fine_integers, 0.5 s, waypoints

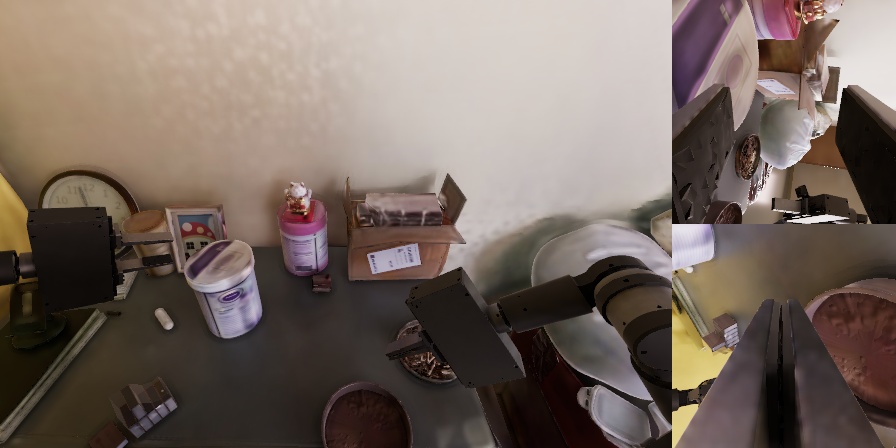R 421 -99 149, 14 73 -67, -40 -58 -71, 0. L 550 306 254, 58 -76 -29, 13 -27 95, 40. Base. Camera 145 0 583, 83 0 -56, 0 -100 0
42131,-9869,14934,-22382,5472,450,0,55006,30599,25407,18125,5548,4898,3967,0,0,0

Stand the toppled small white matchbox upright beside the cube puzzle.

42157,-9886,14957,-22378,5475,441,0,51034,35823,20024,17538,6171,4793,4005,-183,-16,1
